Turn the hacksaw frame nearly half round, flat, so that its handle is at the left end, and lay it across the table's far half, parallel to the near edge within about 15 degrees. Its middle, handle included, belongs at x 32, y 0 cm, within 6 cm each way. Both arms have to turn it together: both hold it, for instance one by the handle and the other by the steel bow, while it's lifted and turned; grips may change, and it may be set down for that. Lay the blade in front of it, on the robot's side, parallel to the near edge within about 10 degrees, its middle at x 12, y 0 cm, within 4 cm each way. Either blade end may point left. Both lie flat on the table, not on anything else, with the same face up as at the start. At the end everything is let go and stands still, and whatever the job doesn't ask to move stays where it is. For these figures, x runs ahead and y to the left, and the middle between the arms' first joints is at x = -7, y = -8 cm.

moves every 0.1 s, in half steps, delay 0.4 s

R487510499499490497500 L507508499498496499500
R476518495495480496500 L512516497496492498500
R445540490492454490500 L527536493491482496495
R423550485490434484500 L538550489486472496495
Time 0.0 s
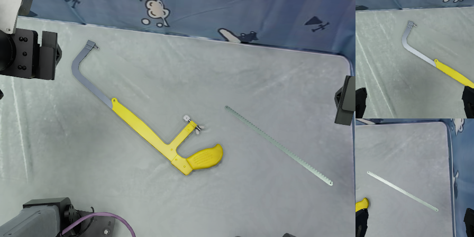C574 R574626294506589545599501484090 L438626314506588547599500486090

R405560481489418480500 L551564486483458494493
R403562482490410478500 L555570486483448494495
R403566482491408476494 L555578486482440492493
R405568483489408475494 L551584488481434494495
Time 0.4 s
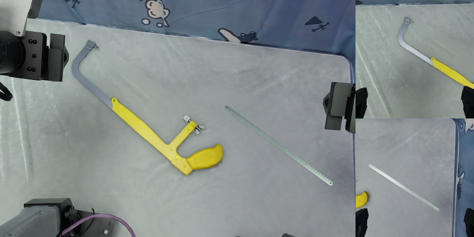C574 R567632293501591541600498502090 L443631312506590542599498489086

R406568484491408476494 L551588490479432493493
R408568484491408476500 L552590491478432494495
R412576486488408477500 L551592490479432493493
R411582488487408476500 L549594489479434493495
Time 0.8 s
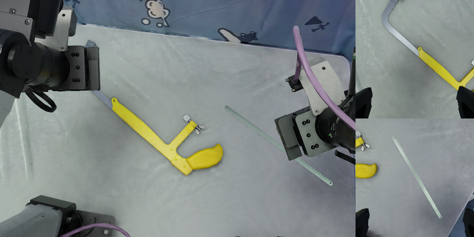C574 R549644289492595531587491549085 L455643309502595532599495509077

R415588488487406476495 L544598489478434494493
R418588487488406477495 L545598488478436494495
R426594488488408479495 L540590490481444494494
R431598488488408479500 L532580488482450492500
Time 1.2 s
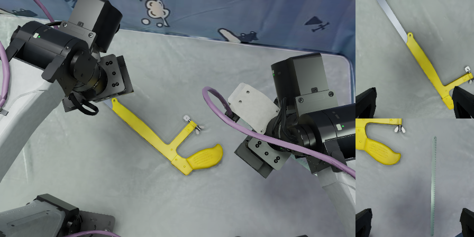C574 R533655286489598519552489585083 L465657307498598518593495537069

R449592492489418482500 L522566490485458493500
R466582493490426484500 L516558490486464496500
R485564495492442488500 L509550489486472496500
R494554495494450489500 L504544486487478499500
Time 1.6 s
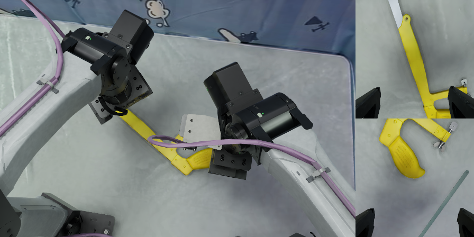C574 R518673284495600506500494600077 L472673306498600507578497563061

R500534491495466491500 L500530487489486499500
R504520491496480494500 L495520487490490502500
R508510488495488496500 L493512486492494503500
R508508486494492495500 L492510483491496505500
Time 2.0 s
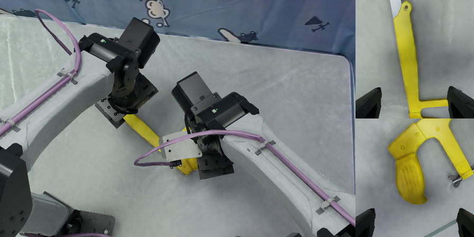C574 R514683284499600502472497596077 L474680306501600503569498572061

R509508484494494495500 L490510482491496505500
R510506483494496495500 L490510482491496505500
R510506483494498495500 L490510484491498505500
R508504486494498495500 L491508485493498506500
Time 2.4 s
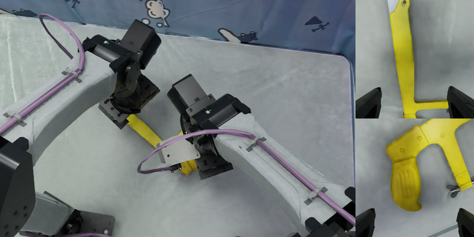C574 R513684285498600504467496594077 L475680307502600503568497574061

R505502489495500498500 L494504489
R503502493 L496500494
R502500496 L496500498
hold
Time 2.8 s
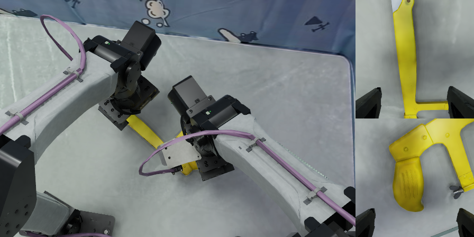C574 R514684284500600502465498594077 L474682305500600500566500575061

hold
hold
hold
R497514501 L506514496
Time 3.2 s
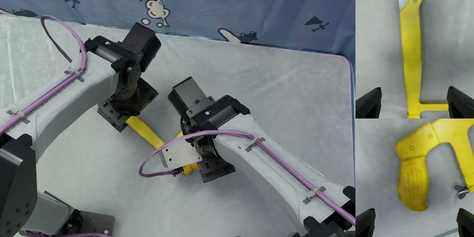C574 R515684283501600500465500594077 L474682305500600499566501575061

R497528501 L511530490
R496548500500498500500 L520552485
R492556503 L526568486
R490550508505498504500 L523560497506498496500
R488540512506500505500 L518548508509498495500
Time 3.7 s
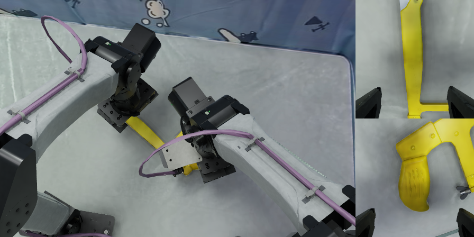C574 R515687282502600499465502594077 L474684302498600497566503575061

R489530515508500506500 L514534517510498493500
R490530513508500506500 L512532517510498493500
R492530507506500505500 L510532511507500494500
R495530506505500504500 L509532509506500496500
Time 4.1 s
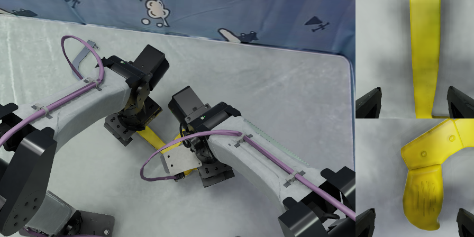C574 R516695281503600497465504594077 L475694299497600496566505575061

R492520507505500504500 L510520511506500496500
R491510509506500505500 L510510511506500496500
R491502509506500505500 L510502511506500496500
R492500507505500504500 L510502511506500496500
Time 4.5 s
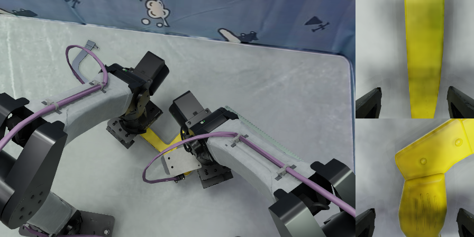C574 R516699281503600498465503594076 L475699299498600497566504575061

R492500507 L510502511506500496500
R494500508 L510502511506500496500
R496500505504500502460 L510502511506500496460
R497500503502500501460 L510502511506500496460
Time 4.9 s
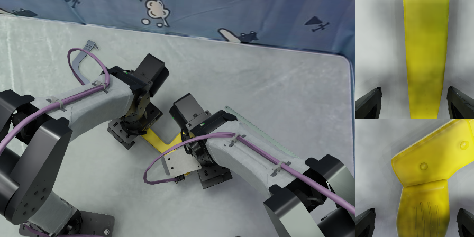C574 R515700281502600499465502594076 L475700299498600497566504575061

R497500501502500501474 L509502509503500497473
R500498500500500500487 L505500504503500499487
R500498500500500500487 L505500504503500499487
R500498500500500500487 L505500504501500498487
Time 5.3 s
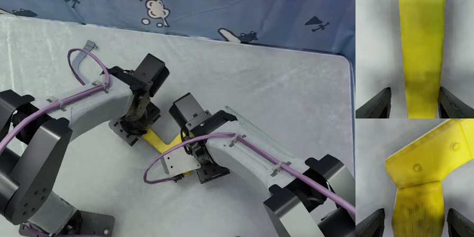C574 R515701282501600500465500593046 L476700300499600498566502575029

L505500504
L504500502
L504500502
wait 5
R500484500 L502484501
R500468500 L502470501
R497438483500506500490 L504440495501506498490
R493410468500512500490 L504412486503512499490
R478418433502526501490 L503416469504528500490
R465440403503540503490 L500436456504540500490
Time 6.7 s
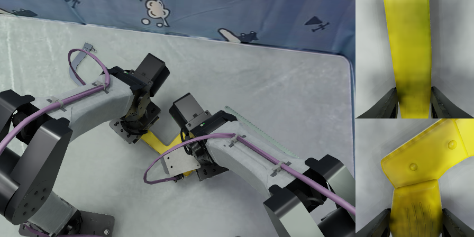C574 R515700281502600500465501594046 L476699300499600498566502575029

R452470384503554503490 L504464447504552502490
R446488378502562505490 L509484447502560501490
R439492393502566505490 L512488459503566499490
R433490410504570506490 L516486474503568497490
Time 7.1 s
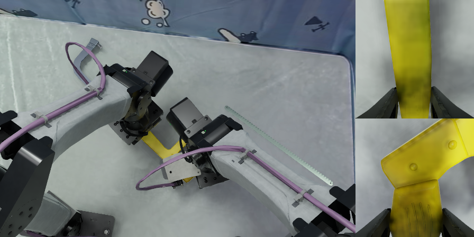C574 R514690270503600500480501598046 L478690294499600498577502564029

R429488434506572507490 L523484493506570496490
R426490451507574508490 L527484504507572494490
R427506478507570508490 L527502519507570494490
R427524497507568510490 L528520530507568494490
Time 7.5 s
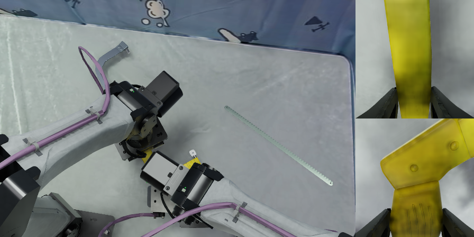C574 R507689253505600498507502600046 L480690285497600496591504541029

R445540510507550510490 L522534530506550496490
R459544512505532509490 L514536526507532494490
R470534513505520509490 L507528519506518496490
R477530512505512509490 L500524513506512496490
